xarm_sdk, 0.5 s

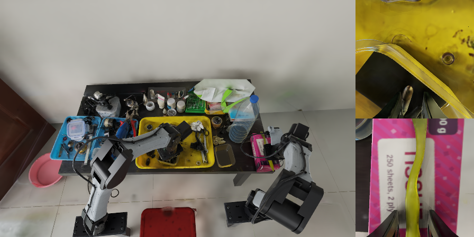R 221 -430 83, 37 0 -93, -1 -100 -1, 29. L 269 10 27, 10 7 -99, 41 -91 -2, 21. Camera -113 -20 925, 55 -2 -84, -8 -100 -3
right.set_servo_cartesian([221.0, -430.0, 83.0, -179.6, -22.0, -0.7])
right.set_gripper_position(250)
left.set_servo_cartesian([268.9, 10.2, 26.8, -178.9, -6.6, 24.4])
left.set_gripper_position(184)

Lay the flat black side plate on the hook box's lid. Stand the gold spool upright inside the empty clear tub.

right.set_servo_cartesian([220.2, -406.4, 123.5, -180.0, -22.7, -2.5])
right.set_gripper_position(259)
left.set_servo_cartesian([276.4, 1.7, 76.3, -178.7, -6.6, 24.4])
left.set_gripper_position(183)
